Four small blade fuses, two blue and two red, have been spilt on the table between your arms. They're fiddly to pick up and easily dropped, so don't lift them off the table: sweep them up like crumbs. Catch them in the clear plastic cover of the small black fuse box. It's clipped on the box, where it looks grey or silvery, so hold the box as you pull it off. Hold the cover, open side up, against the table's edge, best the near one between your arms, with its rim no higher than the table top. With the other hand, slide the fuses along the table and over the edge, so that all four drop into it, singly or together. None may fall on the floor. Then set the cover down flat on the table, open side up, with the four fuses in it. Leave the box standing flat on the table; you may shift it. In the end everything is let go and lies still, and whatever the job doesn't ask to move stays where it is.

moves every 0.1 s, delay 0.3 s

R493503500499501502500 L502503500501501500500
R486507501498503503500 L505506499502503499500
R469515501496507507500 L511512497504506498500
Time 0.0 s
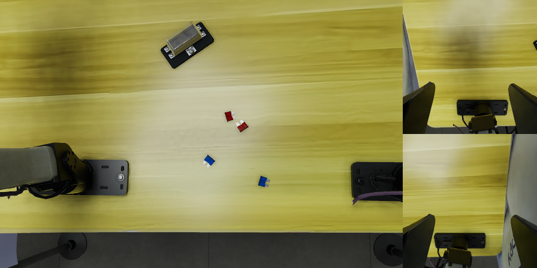C581 R593606320501590544600500497087 L414605323502589546600499497087

R456520502495510510500 L517513496507509497500
R442525501493515512492 L526516495512514495500
R435526502493519513492 L533519498515518493500
R430528502492523513492 L537524499517521492500
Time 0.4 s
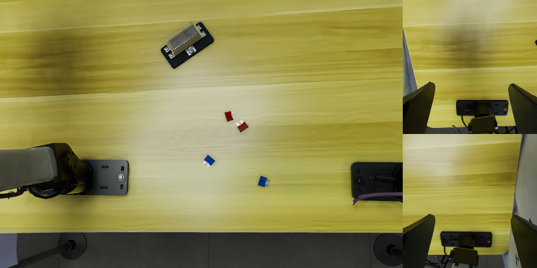C581 R584611320496592538600505496087 L415611322503590544600498496087

R429529504491526512500 L540524503519522492500
R429531506490527511494 L542526505520524491500
R428534508488528509495 L543525506521525490500
R428537508487528507495 L544526506522526490500
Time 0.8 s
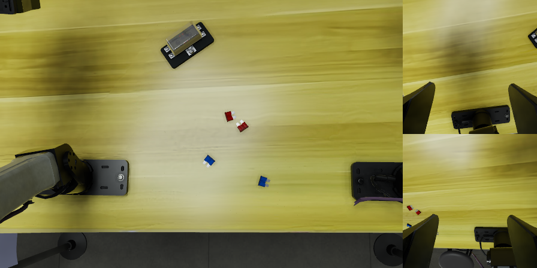C581 R561621319490595529597515483077 L424623317516585550598493481087

R428536507487529506500 L546525505523527490500
R429536506488529504500 L547524505524527489500
R428534506488529502500 L547523505524527489500
R427532508490528500500 L546521506524527489500
